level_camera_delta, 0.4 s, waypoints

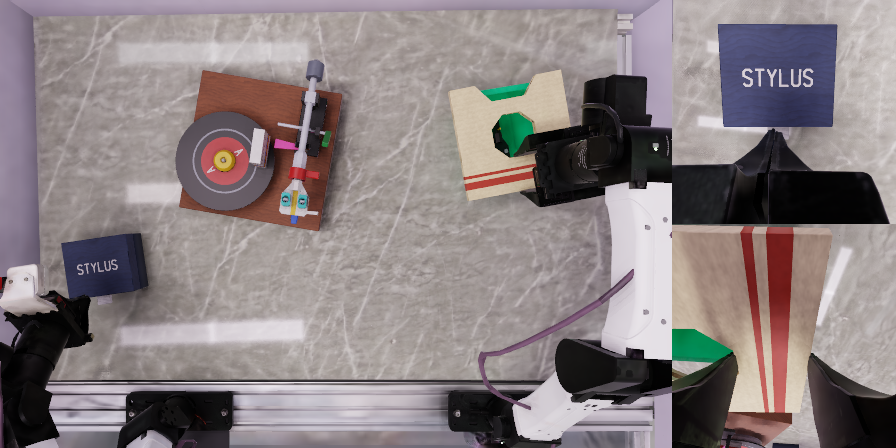R 308 729 83, 8 100 5, 18 4 -98, 56. L -427 733 -128, -9 77 64, 99 0 14, 0. Camera 856, -1 100 0, 100 1 0

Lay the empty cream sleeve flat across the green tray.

R500523500498503497459 L500500500
